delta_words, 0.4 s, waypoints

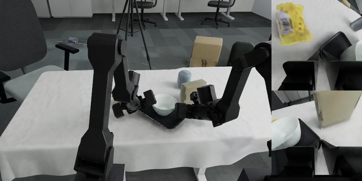R 237 581 697, -23 60 77, 97 21 13, 7. L 12 580 723, 22 75 63, 92 -38 13, 6. Camera 612, 0 56 83, 100 -1 0

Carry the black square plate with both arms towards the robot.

R down 12 away 1 tipaway 0 open 20 L left 1 down 13 tipaway 0 open 20
